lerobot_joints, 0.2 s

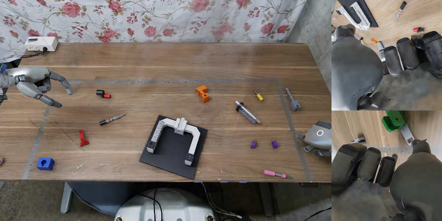R joints -97 -67 32 -89 -79 43 -10, 407 -539 52, 28 -38 -88, -87 -49 -6, 41, tips -54 -128 240, -53 -179 240, -18 -133 139, 0 -134 138, 15 -145 126. L joints 45 69 5 -84 -24 -19 -59, 478 321 254, -37 -58 -73, 93 -14 -35, 56, tips -68 131 222, -70 199 222, -27 150 121, -12 153 121, 8 162 108. Camera 32 1 866, 55 -1 -84, -1 -100 0
{"right_j1.pos": -96.8, "right_j2.pos": -66.9, "right_j3.pos": 32.2, "right_j4.pos": -89.0, "right_j5.pos": -78.5, "right_j6.pos": 43.1, "right_j7.pos": -10.3, "right_grip.pos": 43, "right_thumb_x.pos": -54.2, "right_thumb_y.pos": -128.2, "right_thumb_z.pos": 239.9, "right_index_x.pos": -52.6, "right_index_y.pos": -178.9, "right_index_z.pos": 240.4, "right_middle_x.pos": -18.1, "right_middle_y.pos": -133.4, "right_middle_z.pos": 139.5, "right_ring_x.pos": 0.3, "right_ring_y.pos": -133.8, "right_ring_z.pos": 137.7, "right_little_x.pos": 15.0, "right_little_y.pos": -144.6, "right_little_z.pos": 125.8, "left_j1.pos": 44.7, "left_j2.pos": 69.3, "left_j3.pos": 5.4, "left_j4.pos": -83.6, "left_j5.pos": -23.6, "left_j6.pos": -19.1, "left_j7.pos": -58.7, "left_grip.pos": 59, "left_thumb_x.pos": -68.1, "left_thumb_y.pos": 131.3, "left_thumb_z.pos": 221.6, "left_index_x.pos": -69.8, "left_index_y.pos": 199.2, "left_index_z.pos": 221.8, "left_middle_x.pos": -27.4, "left_middle_y.pos": 149.8, "left_middle_z.pos": 120.9, "left_ring_x.pos": -11.7, "left_ring_y.pos": 152.8, "left_ring_z.pos": 120.9, "left_little_x.pos": 7.7, "left_little_y.pos": 162.3, "left_little_z.pos": 108.2}

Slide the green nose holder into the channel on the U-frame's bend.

{"right_j1.pos": -97.8, "right_j2.pos": -66.3, "right_j3.pos": 33.3, "right_j4.pos": -88.1, "right_j5.pos": -79.7, "right_j6.pos": 42.8, "right_j7.pos": -11.5, "right_grip.pos": 46, "right_thumb_x.pos": -54.1, "right_thumb_y.pos": -128.4, "right_thumb_z.pos": 239.8, "right_index_x.pos": -52.5, "right_index_y.pos": -178.5, "right_index_z.pos": 240.4, "right_middle_x.pos": -18.1, "right_middle_y.pos": -133.5, "right_middle_z.pos": 139.5, "right_ring_x.pos": 0.3, "right_ring_y.pos": -133.8, "right_ring_z.pos": 137.7, "right_little_x.pos": 14.9, "right_little_y.pos": -144.7, "right_little_z.pos": 125.8, "left_j1.pos": 44.7, "left_j2.pos": 69.3, "left_j3.pos": 5.4, "left_j4.pos": -83.6, "left_j5.pos": -23.6, "left_j6.pos": -19.1, "left_j7.pos": -58.7, "left_grip.pos": 62, "left_thumb_x.pos": -68.0, "left_thumb_y.pos": 131.6, "left_thumb_z.pos": 221.6, "left_index_x.pos": -69.4, "left_index_y.pos": 198.4, "left_index_z.pos": 221.8, "left_middle_x.pos": -27.4, "left_middle_y.pos": 149.8, "left_middle_z.pos": 120.8, "left_ring_x.pos": -11.7, "left_ring_y.pos": 152.7, "left_ring_z.pos": 120.9, "left_little_x.pos": 7.7, "left_little_y.pos": 162.3, "left_little_z.pos": 108.2}
